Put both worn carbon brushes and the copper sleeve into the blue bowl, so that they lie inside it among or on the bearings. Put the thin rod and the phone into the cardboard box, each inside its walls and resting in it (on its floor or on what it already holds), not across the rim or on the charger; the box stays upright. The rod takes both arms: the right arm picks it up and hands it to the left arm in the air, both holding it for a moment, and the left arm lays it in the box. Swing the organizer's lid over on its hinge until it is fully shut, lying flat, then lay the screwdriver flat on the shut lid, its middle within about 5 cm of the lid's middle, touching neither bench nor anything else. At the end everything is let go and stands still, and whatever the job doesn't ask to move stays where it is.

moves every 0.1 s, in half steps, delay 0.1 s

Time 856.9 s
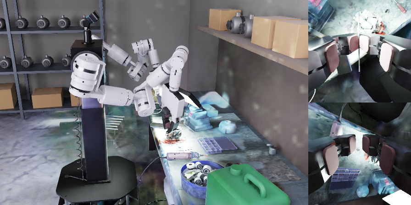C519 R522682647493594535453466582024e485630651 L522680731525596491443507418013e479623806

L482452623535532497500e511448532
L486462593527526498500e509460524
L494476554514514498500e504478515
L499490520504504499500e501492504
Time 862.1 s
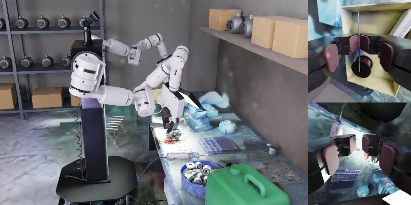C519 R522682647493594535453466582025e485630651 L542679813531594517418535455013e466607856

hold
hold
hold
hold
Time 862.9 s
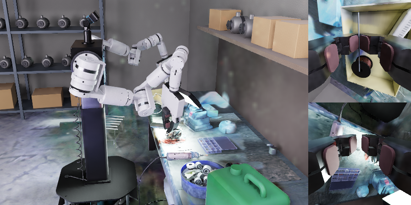C519 R522682647493594535453466582023e485630651 L542679813531594517418535455013e466607856

hold
hold
hold
hold
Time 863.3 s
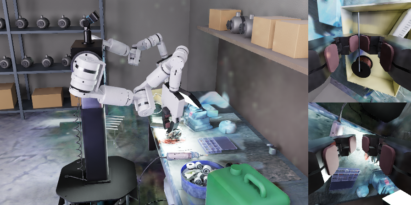C519 R522682647493594535453466582022e485630651 L542679813531594517418535455013e466607856

hold
hold
hold
hold
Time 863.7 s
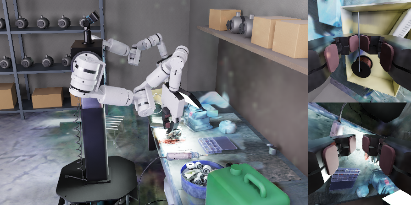C519 R522682647493594535453466582024e485630651 L542679813531594517418535455013e466607856

hold
hold
hold
hold
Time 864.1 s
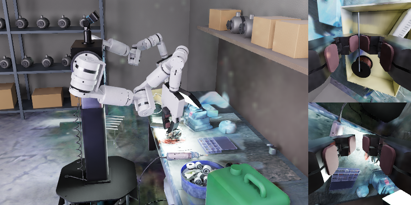C519 R522682647493594535453466582025e485630651 L542679813531594517418535455013e466607856

hold
hold
hold
hold
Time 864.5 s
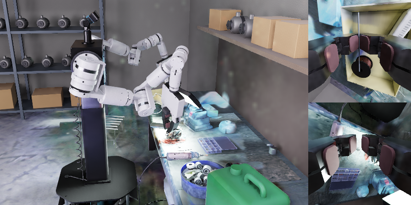C519 R522682647493594535453466582025e485630651 L542679813531594517418535455013e465609856

L510526501500498498500e499522496
L527580508503498496500e489568492
L530622517505500497500e477598491
L516608513e475584494
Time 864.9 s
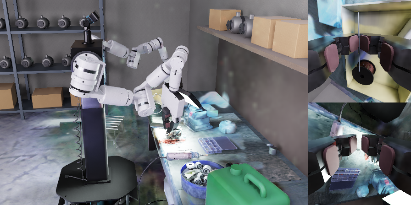C519 R522682647493594535453466582023e485630651 L548692815534592519420539455013e464616855

L499554506e486538500
L498512500
hold
hold
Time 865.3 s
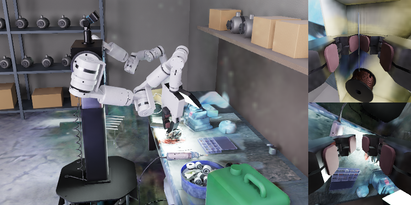C519 R522682647493594535453466582023e485630651 L548699816533592520419538455013e462623854

hold
hold
hold
L500500500500500498510
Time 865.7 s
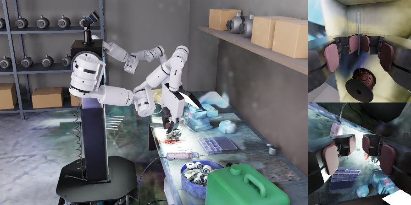C519 R522682647493594535453466582024e485630651 L548699816533592520419538455013e462624854

L500500500500500498510
Le497538479
Le496548473
L484468486
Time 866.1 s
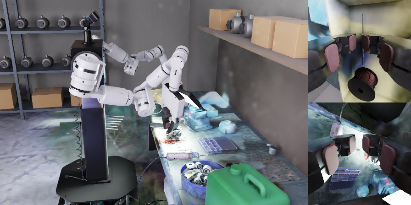C519 R522682647493594535453466582025e485630651 L548699816534592519420539455022e462625852

L472426484
L472412482
L473412480e524500459
L485448490e515514466
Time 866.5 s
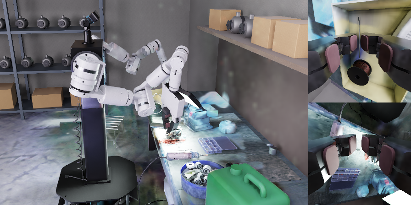C519 R522682647493594535453466582025e485630651 L541683812533592520419539455022e465623849

L497486493
hold
L499500504
hold
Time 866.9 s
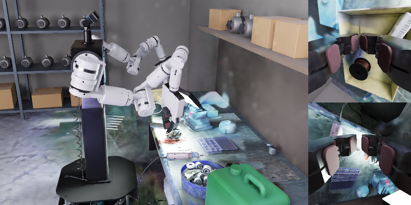C519 R522682647493594535453466582024e485630651 L541680811534592520420540455021e467624847

hold
hold
hold
hold
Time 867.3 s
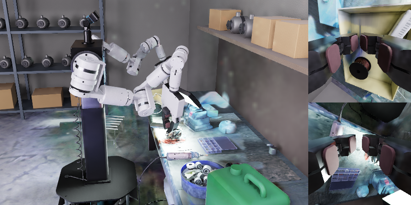C519 R522682647493594535453466582023e485630651 L541681811534592519420539455019e466625846

hold
hold
hold
hold
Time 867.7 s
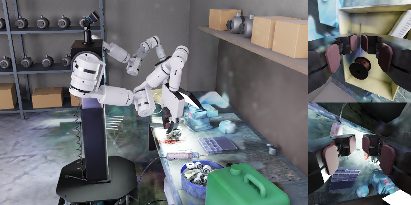C519 R522682647493594535453466582024e485630651 L541681811534592519420539455020e466625846

hold
hold
hold
hold
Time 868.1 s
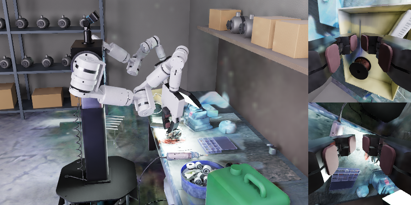C519 R522682647493594535453466582025e485630651 L541681811534592519420539455022e466625846

hold
hold
hold
hold
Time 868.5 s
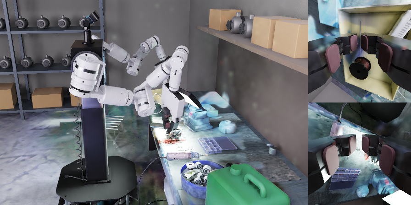C519 R522682647493594535453466582025e485630651 L541681811534592519420539455022e466625846

hold
hold
hold
hold
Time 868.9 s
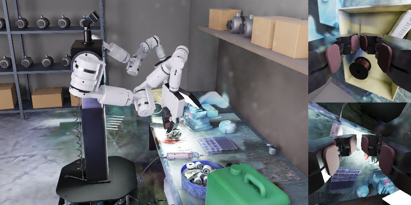C519 R522682647493594535453466582024e485630651 L541681811534592519420539455022e466625846

hold
hold
hold
hold
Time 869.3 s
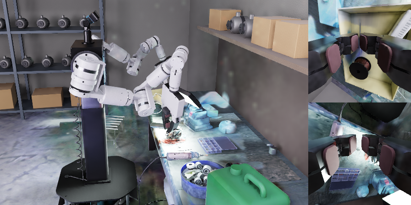C519 R522682647493594535453466582023e485630651 L541681811534592519420539455019e466625846

hold
hold
hold
hold
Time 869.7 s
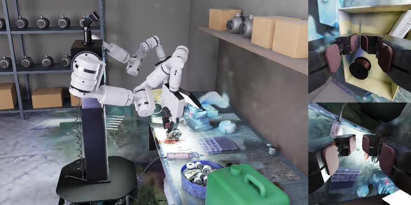C519 R522682647493594535453466582023e485630651 L541681811534592519420539455019e466625846

hold
hold
hold
hold
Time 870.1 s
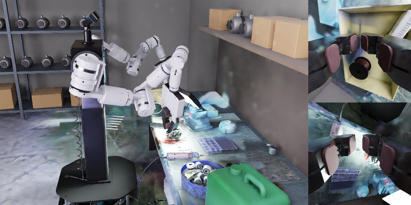C519 R522682647493594535453466582025e485630651 L541681811534592519420539455021e466625846

hold
hold
hold
hold
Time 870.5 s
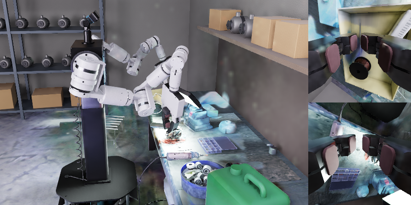C519 R522682647493594535453466582026e485630651 L541681811534592519420539455022e466625846

hold
hold
hold
hold
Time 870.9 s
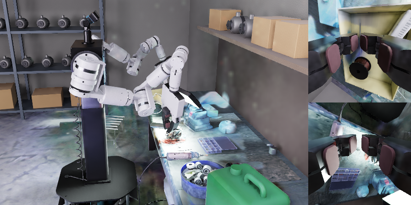C519 R522682647493594535453466582026e485630651 L541681811534592519420539455022e466625846

hold
hold
hold
hold
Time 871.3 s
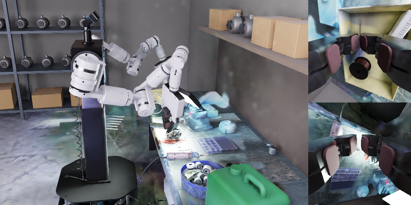C519 R522682647493594535453466582025e485630651 L541681811534592519420539455020e466625846

hold
hold
hold
hold
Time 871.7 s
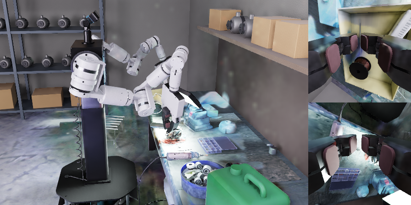C519 R522682647493594535453466582023e485630651 L541681811534592519420539455019e466625846

hold
hold
hold
hold
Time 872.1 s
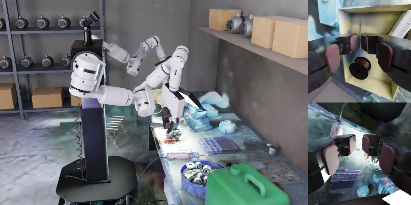C519 R522682647493594535453466582023e485630651 L541681811534592519420539455021e466625846

hold
hold
hold
hold
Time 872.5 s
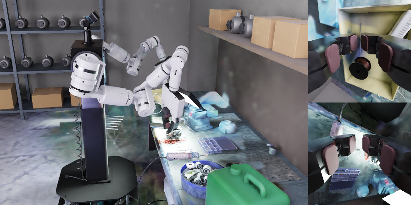C519 R522682647493594535453466582024e485630651 L541681811534592519420539455022e466625846

hold
hold
hold
hold
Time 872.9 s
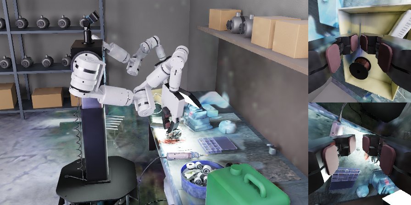C519 R522682647493594535453466582025e485630651 L541681811534592519420539455022e466625846

hold
hold
hold
hold
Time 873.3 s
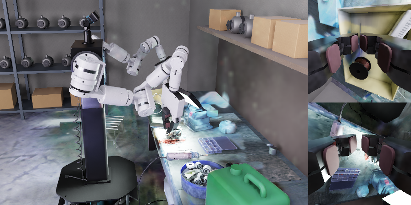C519 R522682647493594535453466582025e485630651 L541681811534592519420539455021e466625846

hold
hold
hold
hold
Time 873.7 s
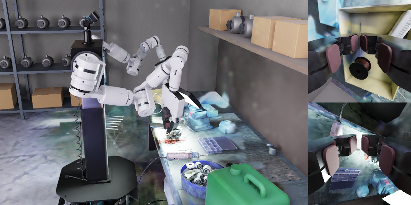C519 R522682647493594535453466582023e485630651 L541681811534592519420539455019e466625846

hold
hold
hold
hold
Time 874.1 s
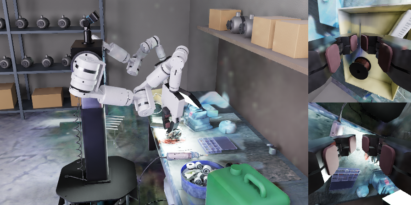C519 R522682647493594535453466582023e485630651 L541681811534592519420539455019e466625846

hold
hold
hold
hold
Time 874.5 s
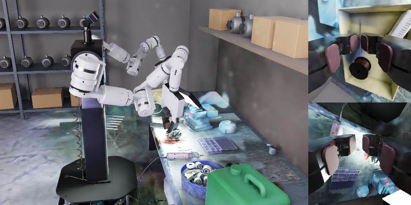C519 R522682647493594535453466582024e485630651 L541681811534592519420539455021e466625846

hold
hold
hold
hold
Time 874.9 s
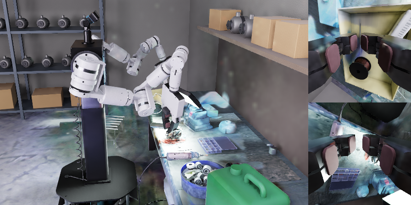C519 R522682647493594535453466582025e485630651 L541681811534592519420539455022e466625846

hold
hold
hold
hold
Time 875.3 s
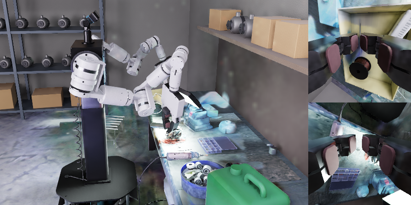C519 R522682647493594535453466582026e485630651 L541681811534592519420539455022e466625846

hold
hold
hold
L500478500500500500540
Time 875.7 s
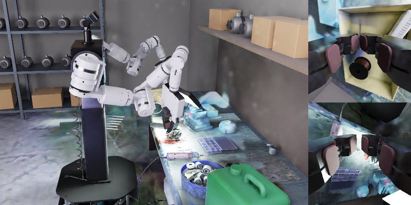C519 R522682647493594535453466582024e485630651 L541681811534592519420539455020e467624846

L500454500500500500540
L502444498500500500540
L502444498500500500540
L502466500500500500524e511494483
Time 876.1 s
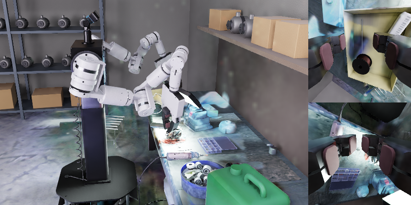C519 R522682647493594535453466582023e485630651 L541671811533592519419539455097e469621844

L502490500500500498506e504508488
L501502496
hold
hold
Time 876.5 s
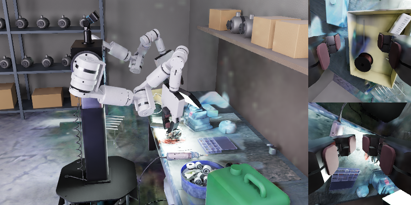C519 R522682647493594535453466582024e485630651 L541669811534592520420539455101e470620843

hold
hold
hold
hold
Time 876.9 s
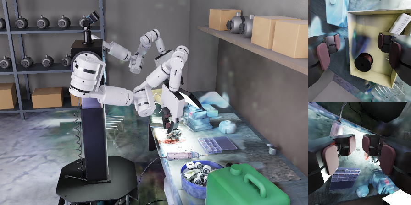C519 R522682647493594535453466582025e485630651 L541669811534592520420539455102e470620843

hold
hold
hold
hold
